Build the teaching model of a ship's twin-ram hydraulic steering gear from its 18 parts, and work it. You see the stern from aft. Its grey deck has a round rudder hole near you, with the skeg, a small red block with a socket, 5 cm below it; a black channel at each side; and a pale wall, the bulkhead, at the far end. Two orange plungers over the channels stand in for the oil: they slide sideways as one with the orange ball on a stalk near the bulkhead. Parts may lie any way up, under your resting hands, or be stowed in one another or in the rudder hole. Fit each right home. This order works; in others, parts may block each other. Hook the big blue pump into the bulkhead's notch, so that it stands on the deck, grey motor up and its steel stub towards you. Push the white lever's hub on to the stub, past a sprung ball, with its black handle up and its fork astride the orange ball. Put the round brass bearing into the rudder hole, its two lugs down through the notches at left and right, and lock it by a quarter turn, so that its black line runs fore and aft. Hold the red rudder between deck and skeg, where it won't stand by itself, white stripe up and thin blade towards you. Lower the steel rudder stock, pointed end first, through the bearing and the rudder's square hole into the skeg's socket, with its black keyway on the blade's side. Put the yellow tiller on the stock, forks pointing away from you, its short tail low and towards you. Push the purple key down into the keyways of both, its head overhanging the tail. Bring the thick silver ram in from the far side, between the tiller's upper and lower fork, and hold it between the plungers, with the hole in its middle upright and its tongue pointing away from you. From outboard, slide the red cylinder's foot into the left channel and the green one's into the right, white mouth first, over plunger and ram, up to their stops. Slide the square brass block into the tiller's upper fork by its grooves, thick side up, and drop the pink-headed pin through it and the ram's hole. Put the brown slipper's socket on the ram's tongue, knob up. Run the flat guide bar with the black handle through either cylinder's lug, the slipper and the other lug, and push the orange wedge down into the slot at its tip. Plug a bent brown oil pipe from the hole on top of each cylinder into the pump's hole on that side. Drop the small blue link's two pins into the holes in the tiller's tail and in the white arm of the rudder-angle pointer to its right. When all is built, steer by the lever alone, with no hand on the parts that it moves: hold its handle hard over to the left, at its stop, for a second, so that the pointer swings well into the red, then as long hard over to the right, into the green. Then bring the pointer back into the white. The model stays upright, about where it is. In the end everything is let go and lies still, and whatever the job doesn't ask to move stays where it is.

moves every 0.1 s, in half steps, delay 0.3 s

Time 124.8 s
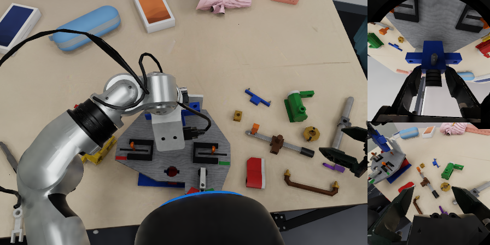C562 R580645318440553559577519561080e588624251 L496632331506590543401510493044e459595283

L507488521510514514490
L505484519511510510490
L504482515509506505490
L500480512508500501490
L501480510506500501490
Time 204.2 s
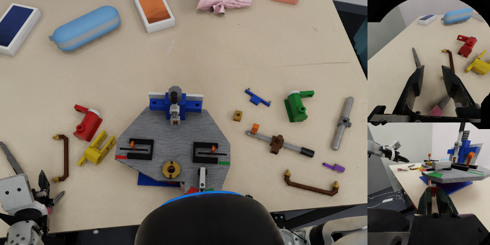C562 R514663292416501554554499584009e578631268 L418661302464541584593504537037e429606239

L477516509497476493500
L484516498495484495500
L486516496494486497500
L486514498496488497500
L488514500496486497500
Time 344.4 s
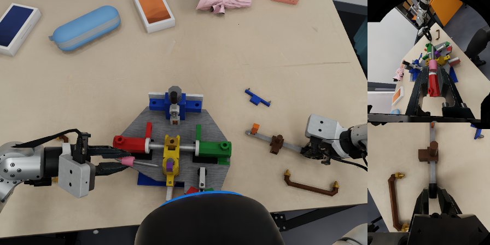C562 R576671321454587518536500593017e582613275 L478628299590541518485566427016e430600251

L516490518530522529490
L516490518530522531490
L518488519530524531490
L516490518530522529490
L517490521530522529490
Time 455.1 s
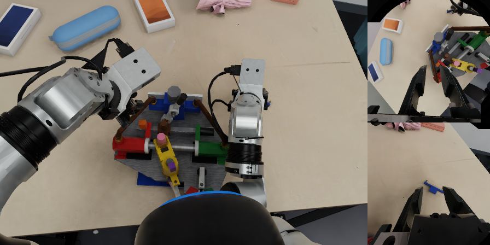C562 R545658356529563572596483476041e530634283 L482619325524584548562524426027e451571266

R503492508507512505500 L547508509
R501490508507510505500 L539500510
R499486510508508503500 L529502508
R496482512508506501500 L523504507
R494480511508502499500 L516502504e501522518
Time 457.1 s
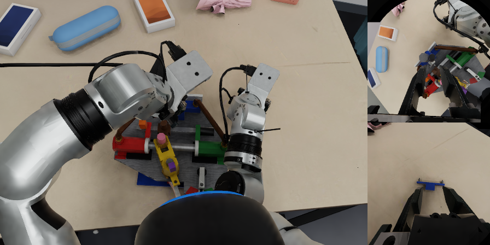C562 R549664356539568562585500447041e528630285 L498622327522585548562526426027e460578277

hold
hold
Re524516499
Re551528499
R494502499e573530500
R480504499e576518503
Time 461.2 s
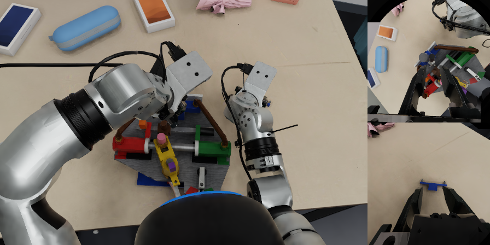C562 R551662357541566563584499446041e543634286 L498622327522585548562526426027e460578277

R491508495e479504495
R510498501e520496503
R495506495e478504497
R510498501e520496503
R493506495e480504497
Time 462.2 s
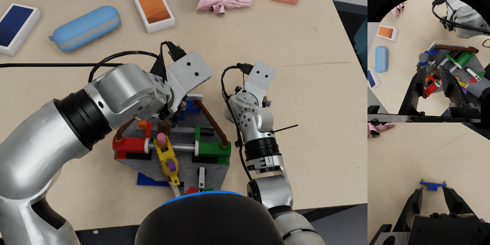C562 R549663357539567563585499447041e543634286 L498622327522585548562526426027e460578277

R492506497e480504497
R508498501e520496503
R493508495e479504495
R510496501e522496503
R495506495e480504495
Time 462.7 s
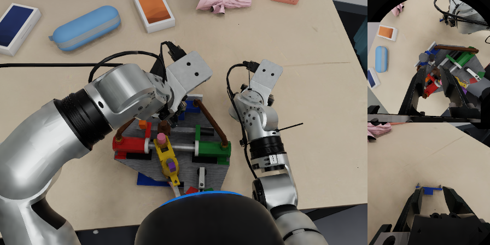C562 R549663357539567563585499447041e544633286 L498622327522585548562526426027e460578277

R508498499e520496503
R493508495e479504495
R510498501e522496503
R495508495e480504497
R510498501e520496503
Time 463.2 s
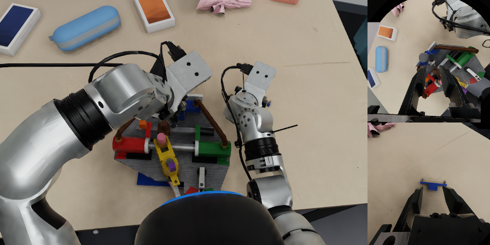C562 R551662357541566563584499446041e543634286 L498622327522585548562526426027e460578277

R493506495e478504497
R510498501
R493506495
R514494502
R500496502
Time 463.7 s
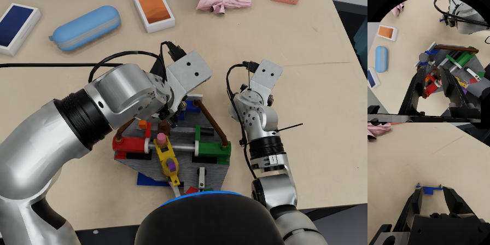C562 R547664356537568563586500449041e544633286 L498622327522585548562526426027e460578277

R494500501
R494502501
hold
hold
hold
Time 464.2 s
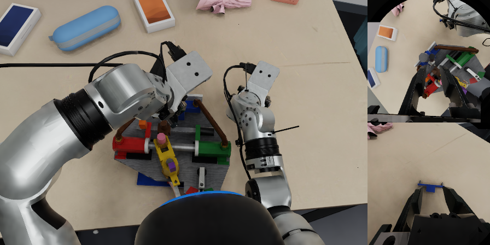C562 R549663357539567562585499447041e542634285 L498622327522585548562526426027e460578277

hold
R500512502 L503516510500498498500
R501522504 L506528517503498496500
R503520505 L505524519
R503520505 L502514516
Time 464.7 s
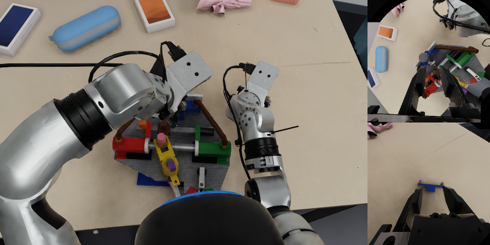C562 R549664357539568562585499447041e541634285 L499623327523585548562525426027e460579278

R503520507 L504512513e502524512
R503520507500498500500 L503512510e502528514
R503516505 L505508509
R504512503 L505502511
R502510502 L505508509
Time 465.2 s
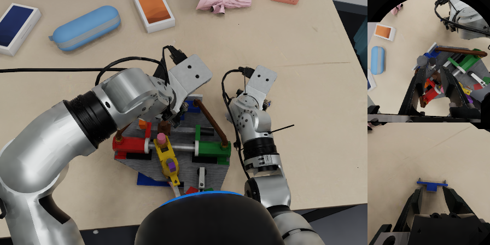C562 R549669357538569562585500447041e541633286 L500629329523585547563524426027e460583280

R502512502 L503504507502500500473
R502514502 L501500504502500500473
R502510502 L500498502500500500485
R502504500502500498460 L500498502500502500488e499512504
R502500500502500498460 L500498502500502500488e499512504
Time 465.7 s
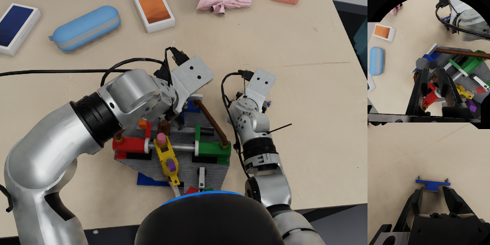C562 R549672358538569562585500448041e542633286 L500630331523584549563525427013e461586282

R500500500500500498473 L502498500502500500488
R500502498500500498477
R500502498500500498477
R500500500500500498477
hold
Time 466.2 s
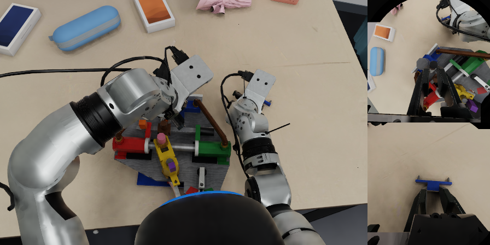C562 R549673358538568562585500448024e541633286 L500630331523584549563526427013e461587282

hold
hold
hold
R502484498 L496498501498502484490
R502468498 L490498503499502467490
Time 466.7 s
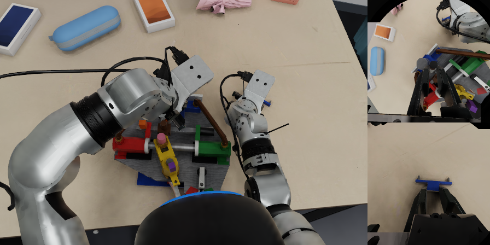C562 R549673358539568563585500448024e541633286 L500630331523584549563525427013e459588282

R503450496 L488496502498502457490
R505450495 L490496501499502462490
R505462495 L494498501500502472490
R507470495 L496498501499500480490
R507474495 L498500502500500484490
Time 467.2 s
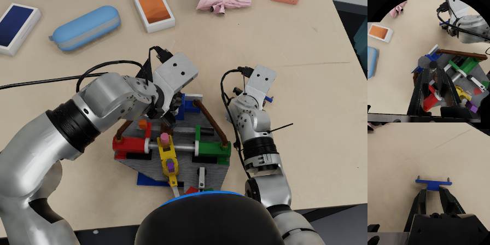C562 R550665358539567563586498448024e542633286 L498629331540578548567510427013e453591279

R507474495 L498500502500500486490
R505478495 L500500500500502486490
R503480496 L500500500500502488490
R505482497 L500500500499500490490
R505482497 L500500500499500490490
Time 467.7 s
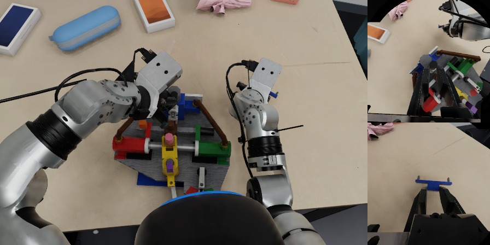C562 R551660357539567563586498448024e542633286 L496629332550573548568501427013e448594277

R504478499 L500500500499500490490
R502484500 L500500500499500492490
R500490500
R500494500
R500494502
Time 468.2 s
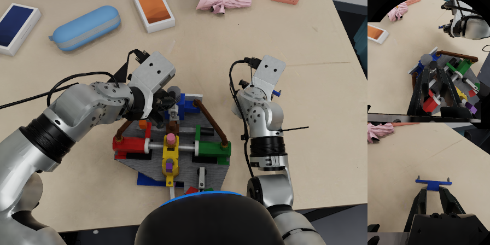C562 R551657356540567562586498448024e543633286 L496629332554569547568497427013e446595276

hold
hold
R488474496509490493490
R479450493517478482490
R469430489524470475490
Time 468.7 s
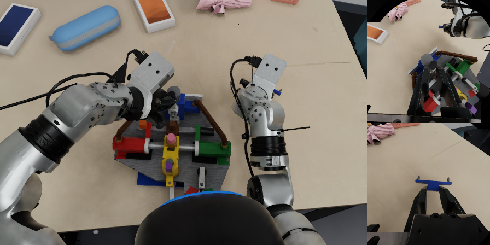C562 R551656356539567563585498448024e543634286 L496629332555569547568496427013e446595276

R461426488522466475490
R464426487524466477490
R464430483522466477490
R462434480522464477490
R458434480522464477490
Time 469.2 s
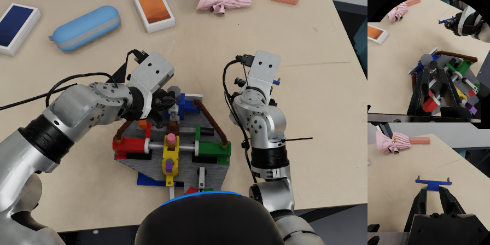C562 R546643354535551579593492464024e544636284 L496629332555569547568496427013e446595276

R461436476522464477490
R461438474522466477490
R464440473521466479490
R466442473519466479490
R466442471519466479490
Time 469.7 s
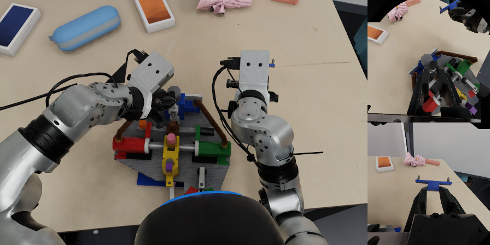C562 R539628351521533592597481485024e549636283 L496629332555569547568496427013e446595276

R464440471519466479490e545472511
R464440469521466479490e547466511
R464442467519466479490
R461444464519466481490
R465444463517468478490
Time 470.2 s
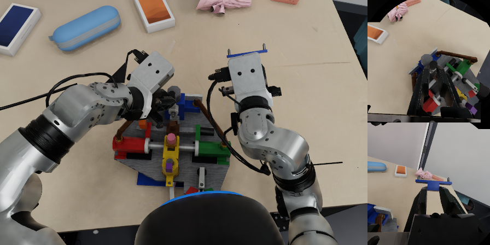C562 R532614345500514599593465505024e556632285 L496629332555569547568496427013e446595276

R469448461518468476490e546444505
R469448461516470476490e552436501
R467452461516470476490
R460454458513466478490
R468458459514470476490
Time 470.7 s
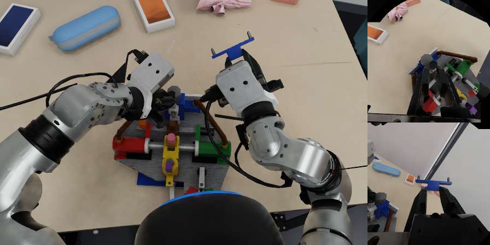C562 R524599336474499597579443521024e565621287 L496629332555569547568496427013e446595276

R470458459514470476490
R471464461512472475490e531438480
R473466464512474473490e529440478
R468478467510474473490
R462488468508474471490
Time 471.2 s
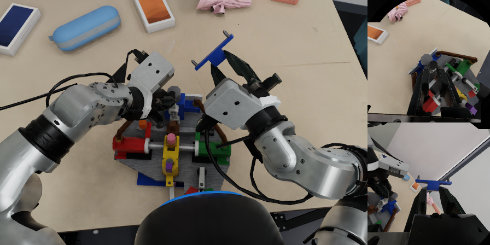C562 R515590325449498586558425532024e572607286 L496629332555569548568496427013e446595276

R467494475509478469490
R469498477509478469490
R470510482507480469490
R470514482507480467490
R470518482507480467490
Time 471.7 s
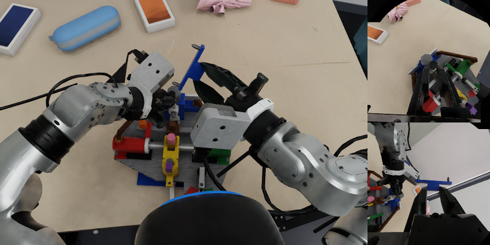C562 R507588317434506575532412535024e575597283 L496629332555569548568496427013e446595276

R474522484507482465490
R474526484505484464490
R476528486505484464490
R478532487503486464490
R480534487503486464490
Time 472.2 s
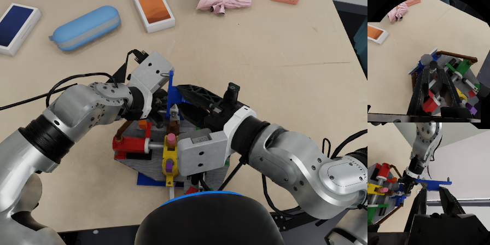C562 R499594310425525561495406533024e574591283 L496629332555569548568496427013e446595276

R482534485503488462490
R486536486503488462490
R490536488505490462490
R492538489505492462490
R493538491505492462490
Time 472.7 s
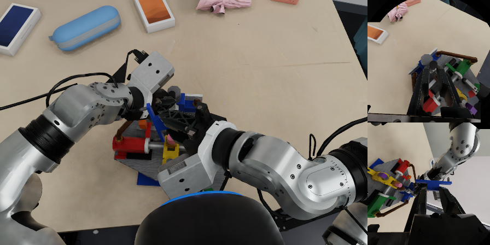C562 R495602304428545553464411528024e569585284 L496629332555569548568496427013e446595276

R493542491506494460490
R497542493506496460490e457468502
R497542495505496462490e452468499
R502544498505500462490
R503550496504500460490
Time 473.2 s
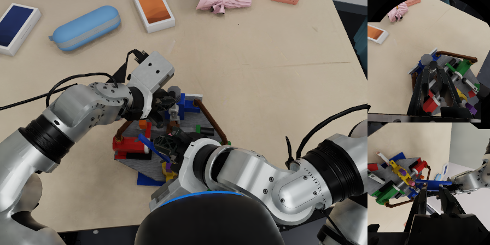C562 R493614298443567548431429517024e560578285 L496629332555569548568496427013e446595276

R504546499508500461490
R506544501509500463490
R508542501511500463490
R510542501513502464490
R512540504513502464490
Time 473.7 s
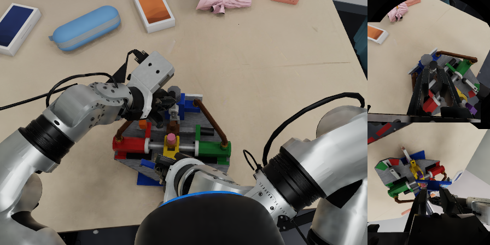C562 R495625295466580550411456510024e546573285 L496629332555569548568496427013e446595276

R514540504513504464490
R515536508513504467490
R513532508512504473490
R511524510511504479490
R501512508505504491490
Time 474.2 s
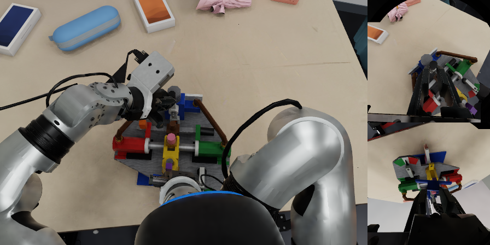C562 R500636293491581558401487504024e532572283 L496629332555569548568496427013e446595276

R499510508505504493490
R499510508505502495490e479502489
R499514506505500491490e476502486
R501512506503504492490
R501516504503504492490
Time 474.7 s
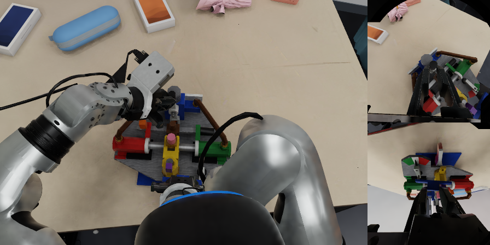C562 R502639294502578562400500503024e525573281 L496629332555569548568496427013e446595276

R501514504503504492490
R499510504503502494490
R495504505
R493502503
R492502501
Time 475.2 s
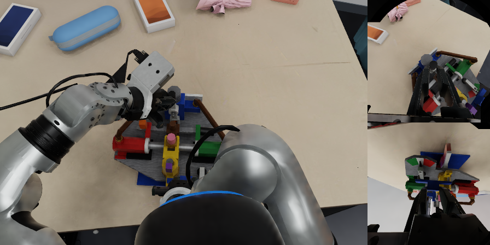C562 R504642295509575566400509503024e520574278 L496629332555569548568496427013e446595276

R492502501499504506490
R492502501499504506490
R494502499
R492502497
R496502497
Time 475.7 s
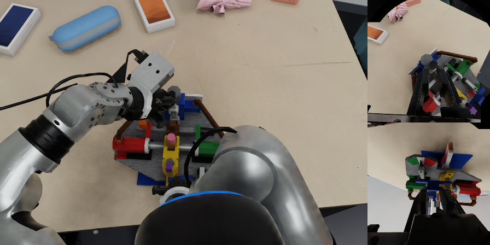C562 R504642296510574566401509504024e519575278 L496629332555569548568496427013e446595276

hold
hold
hold
hold
R500504500
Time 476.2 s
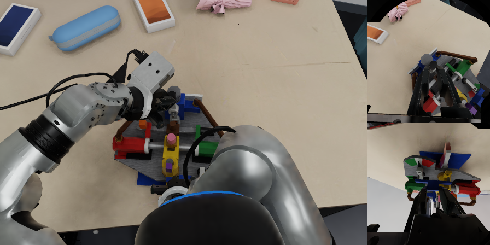C562 R504643296509575566400508505024e519575278 L496629332555569548568496427013e446595276

R500510502498500502490
R500512502
R501512504
R501510506
R499510504
R500508502
R500504500
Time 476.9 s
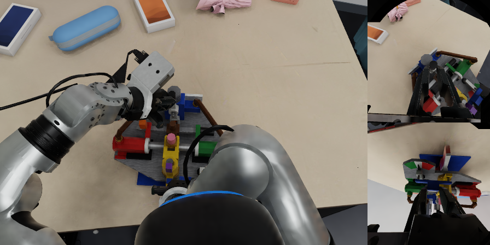C562 R504644296509576564400507505024e519577279 L496629332555569548568496427013e446595276

hold
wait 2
R500506500
R500510500
R500512500502498500490
R498514500
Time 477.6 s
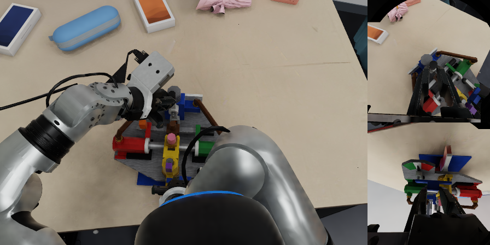C562 R504645296509576565400507505024e518578280 L496629332555569548568496427013e446595276

R500508500
hold
R500504498
R500504500
R500504500
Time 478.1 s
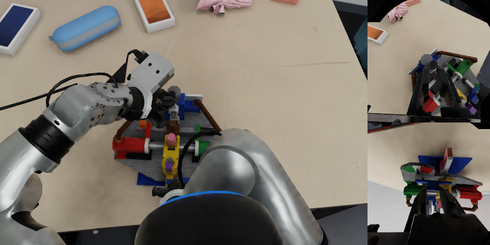C562 R504647296508575566400507505024e516580280 L496629332555569548568496427013e446595276

R500504498
R500504498
hold
R500504498
R500504500
R500504500
R500504498
R500504498
R500502500498500500519
R498500500500502500519
R498500500500502500516
hold
R499476492
